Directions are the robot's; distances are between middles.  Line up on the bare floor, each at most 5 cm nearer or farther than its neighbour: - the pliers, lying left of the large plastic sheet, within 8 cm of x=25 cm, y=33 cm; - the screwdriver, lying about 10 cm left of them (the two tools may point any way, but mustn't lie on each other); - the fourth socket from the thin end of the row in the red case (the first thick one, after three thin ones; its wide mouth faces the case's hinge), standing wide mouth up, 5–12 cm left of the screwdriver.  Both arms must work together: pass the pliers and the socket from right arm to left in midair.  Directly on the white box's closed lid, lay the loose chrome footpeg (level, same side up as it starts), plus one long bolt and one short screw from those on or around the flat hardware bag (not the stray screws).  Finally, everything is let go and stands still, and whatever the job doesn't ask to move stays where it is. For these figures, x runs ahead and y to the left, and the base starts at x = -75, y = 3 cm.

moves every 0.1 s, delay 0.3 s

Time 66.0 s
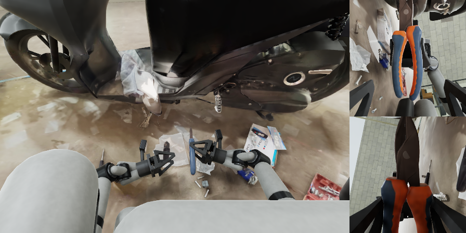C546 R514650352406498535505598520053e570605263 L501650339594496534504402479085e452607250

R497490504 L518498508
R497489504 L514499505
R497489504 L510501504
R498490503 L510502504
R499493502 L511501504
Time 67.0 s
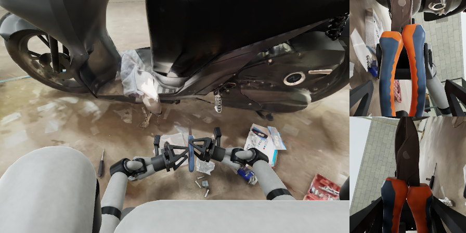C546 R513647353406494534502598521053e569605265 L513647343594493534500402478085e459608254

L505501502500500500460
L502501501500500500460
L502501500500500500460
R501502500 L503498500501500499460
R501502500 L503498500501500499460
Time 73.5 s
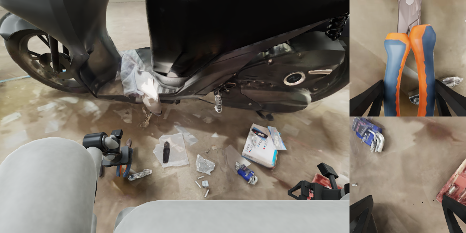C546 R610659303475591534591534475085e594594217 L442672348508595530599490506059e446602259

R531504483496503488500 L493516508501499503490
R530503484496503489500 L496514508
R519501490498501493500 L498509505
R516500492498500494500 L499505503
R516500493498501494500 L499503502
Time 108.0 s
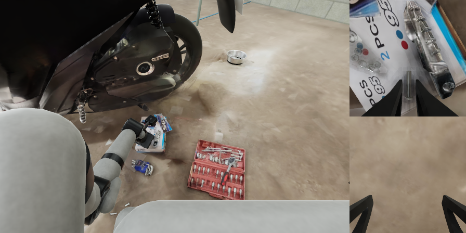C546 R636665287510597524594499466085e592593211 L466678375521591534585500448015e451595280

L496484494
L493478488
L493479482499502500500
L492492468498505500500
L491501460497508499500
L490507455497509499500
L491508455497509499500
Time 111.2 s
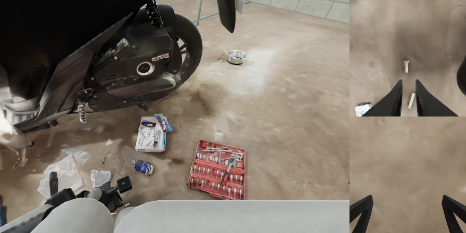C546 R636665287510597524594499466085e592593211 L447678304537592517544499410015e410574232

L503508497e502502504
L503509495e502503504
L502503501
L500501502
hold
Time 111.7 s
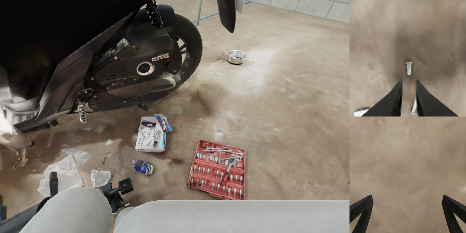C546 R636665287510597524594499466085e592593211 L448681304536592517542500409015e410575234

L501501497
L500501497
L500501497
L500501498
hold
hold
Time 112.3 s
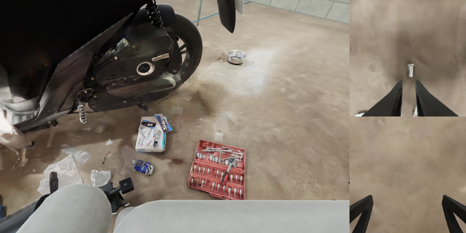C546 R636665287510597524594499466085e592593211 L447681306536592518543502410015e411576234

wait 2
L502505500
L504510500500499499500
L505511499
L504505501
L502503503
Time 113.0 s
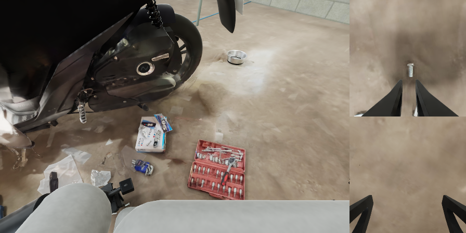C546 R636665287510597524594499466085e592593211 L448684305536592518543501410015e412578234

L502504503
L503506501
L504506501
L504505502
L503503502
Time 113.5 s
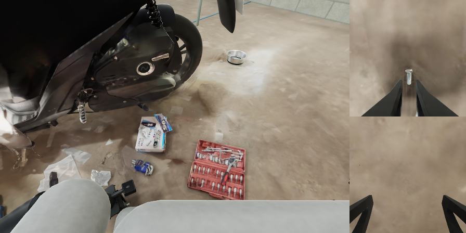C546 R636665287510597524594499466085e592593211 L449688305536591519544501410015e415582233

L502501501500500500495
L500499500500500500495
L500500499499500500495
L500499500499500500495
L500500499499500500495
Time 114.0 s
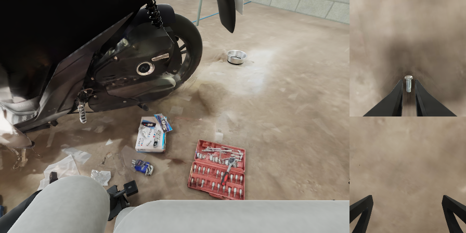C546 R636665287510597524594499466085e592593211 L450689306536591519544501410011e416584233

hold
hold
hold
L500500500500500500506
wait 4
L499492499
L499484499
L494473498
L490466497
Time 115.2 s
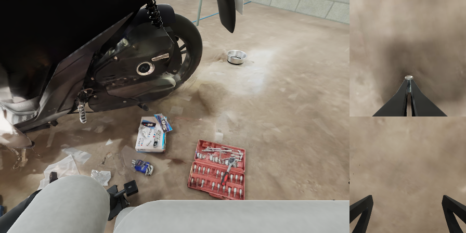C546 R636665287510597524594499466085e592593211 L450689306536591518544500410004e415581234

L490468509500494501500
L496472521499487501500
L505481533501484500500e503507508
L508487542503484500500e511521508
L507491536503488500500
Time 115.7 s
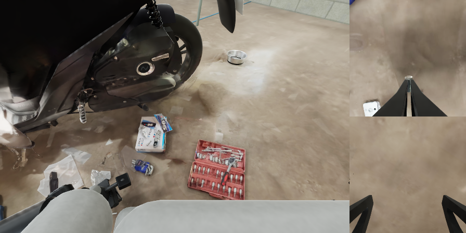C546 R636665287510597524594499466085e592593211 L446676308534592519552498415004e410574236

L502492538503486501500
L503494539502484501500
L506494534503487500500
L505492536503488500500
L503494538502485501500
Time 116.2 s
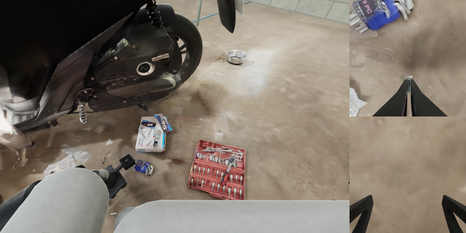C546 R636665287510597524594499466085e592593211 L449673323528592527572498431004e415582240

L504494534502487501500
L507492535503487501500
L503495536501484502500
L504495532502487500500
L507492534503488500500
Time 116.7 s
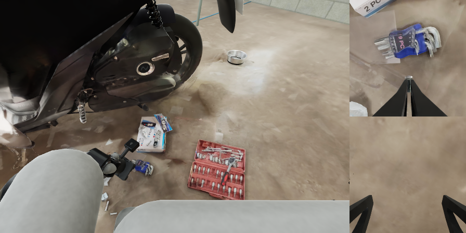C546 R636665287510597524594499466085e592593211 L452672338521592534585499448004e425593248

L503494536501485501500
L504494531501487501500
L506491535502487500500
L501493536501484501500
L502494531501486501500
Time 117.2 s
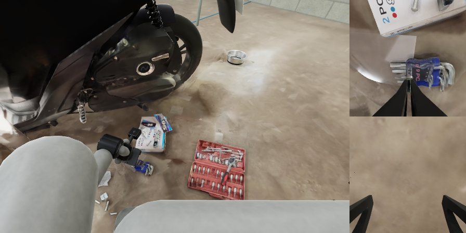C546 R636665287510597524594499466085e592593211 L456671353514592538595498468004e438600259

L507494532502488500500
L501500529501488501500
L500501527501489501500
L503496521502493501500
L499500515502496501500
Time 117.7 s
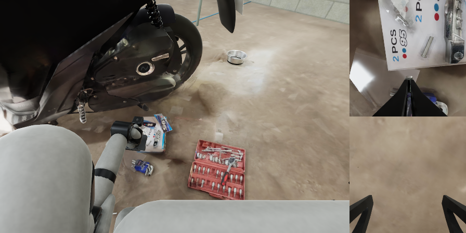C546 R636665287510597524594499466085e592593211 L457672366504592539600499491004e451602270

L496507509
L494510506
L496506506
L498502508e508498506
L498501507e508499504
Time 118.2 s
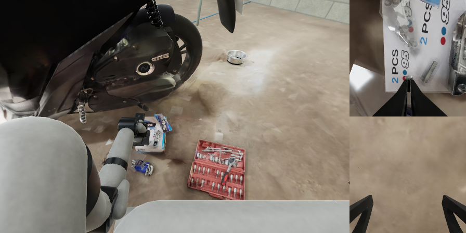C546 R636665287510597524594499466085e592593211 L458675372501592540600500497004e458600278

L500504503
L499506501
L497505502
L497501503
L498498503
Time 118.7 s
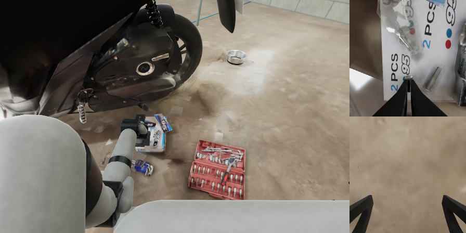C546 R636665287510597524594499466085e592593211 L458678373501592540600500497004e460599280

L497497503
L497498502
L497498502
L496498502
L498498501
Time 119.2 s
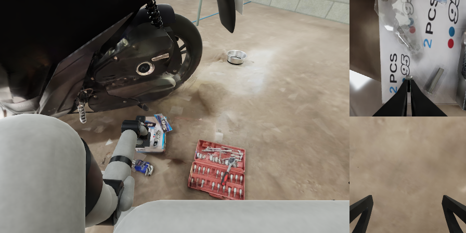C546 R636665287510597524594499466085e592593211 L458679374501592540600500497004e460599280

L498498501
L498499501
L499499500
hold
hold
hold
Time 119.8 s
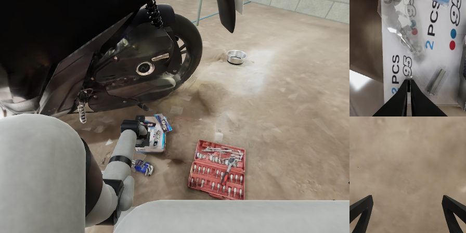C546 R636665287510597524594499466085e592593211 L458678374501591541600500497004e460599280

L500500500500499500514
L500499500500499500513
L500499500500500500509
hold
hold
hold
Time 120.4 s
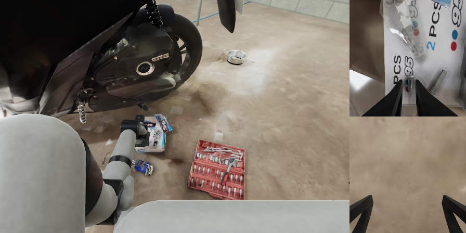C546 R636665287510597524594499466085e592593211 L457678374501591541600500498015e460599280

L500491496
L499483492
L495476488
L490478481
L481484475499499501524
L474489474499499501524
L470494473499499501514
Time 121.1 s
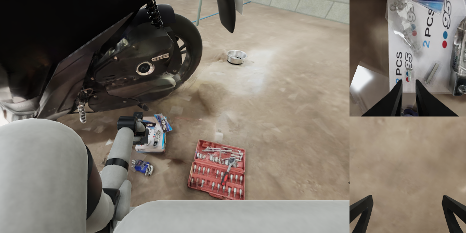C546 R636665287510597524594499466085e592593211 L456669371502591542600499497015e457602274

L480496481
L487497485499501500522
L488496486499501499522
L487495487500501499513
L487497488
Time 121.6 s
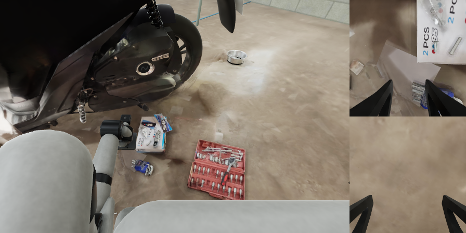C546 R636665287510597524594499466085e592593211 L446665362499591541600501498047e450605264

L493498491
L494498492
L495497494
L496498494
L496498494
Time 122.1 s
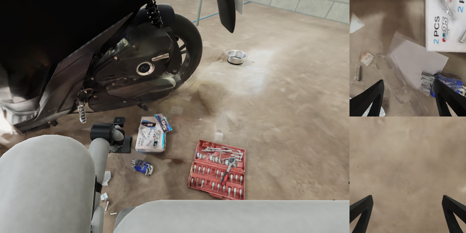C546 R636665287510597524594499466085e592593211 L440663357500591541600501498059e446605260

L496498494
L497498495
L500499497
hold
hold
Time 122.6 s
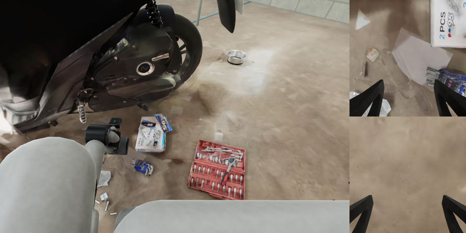C546 R636665287510597524594499466085e592593211 L437663355499591541600502498059e445605258

L502499499
hold
hold
hold
hold
hold
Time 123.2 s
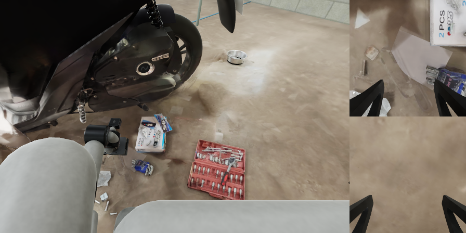C546 R636665287510597524594499466085e592593211 L438662355500591541600501498059e445605257

hold
hold
hold
hold
hold
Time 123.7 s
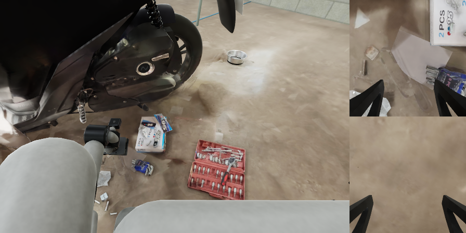C546 R636665287510597524594499466085e592593211 L438662355500591541600501498059e444605257

hold
hold
hold
hold
hold
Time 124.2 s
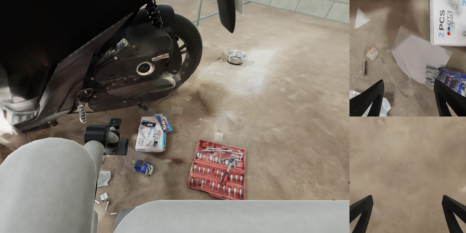C546 R636665287510597524594499466085e592593211 L438662355500591541600501498059e444605257

done
